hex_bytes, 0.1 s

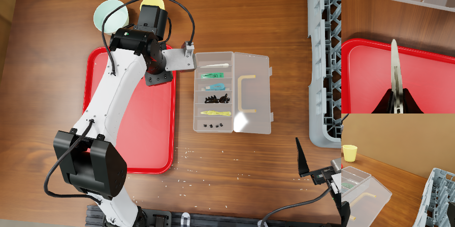R 201 663 77, -29 2 96, 93 -22 29, 94. L -161 748 275, 2 99 13, 15 13 -98, 11. Camera 869, -18 96 20, 98 18 0

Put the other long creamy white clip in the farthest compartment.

80080080080080080000088679381C7F8805843ECB
